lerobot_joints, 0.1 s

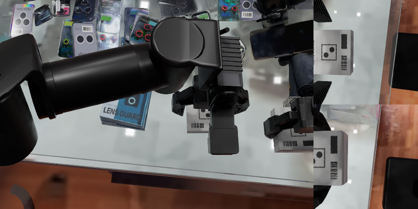R joints -69 -58 83 -100 33 -52 70, 361 -244 49, 0 0 -100, -11 99 0, 84. L joints -67 10 -87 -76 -28 -17 -81, 400 -66 18, 0 0 -100, -10 100 0, 103. Camera 167 23 792, 30 3 -95, 9 -100 0
{"right_j1.pos": -68.8, "right_j2.pos": -57.7, "right_j3.pos": 82.6, "right_j4.pos": -99.6, "right_j5.pos": 32.5, "right_j6.pos": -52.5, "right_j7.pos": 70.4, "right_grip.pos": 82, "left_j1.pos": -67.4, "left_j2.pos": 10.4, "left_j3.pos": -87.4, "left_j4.pos": -76.1, "left_j5.pos": -28.4, "left_j6.pos": -16.8, "left_j7.pos": -81.3, "left_grip.pos": 100}

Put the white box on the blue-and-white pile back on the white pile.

{"right_j1.pos": -68.8, "right_j2.pos": -57.7, "right_j3.pos": 82.6, "right_j4.pos": -99.6, "right_j5.pos": 32.5, "right_j6.pos": -52.5, "right_j7.pos": 70.4, "right_grip.pos": 79, "left_j1.pos": -68.3, "left_j2.pos": 11.5, "left_j3.pos": -86.2, "left_j4.pos": -79.2, "left_j5.pos": -27.2, "left_j6.pos": -15.9, "left_j7.pos": -83.6, "left_grip.pos": 100}
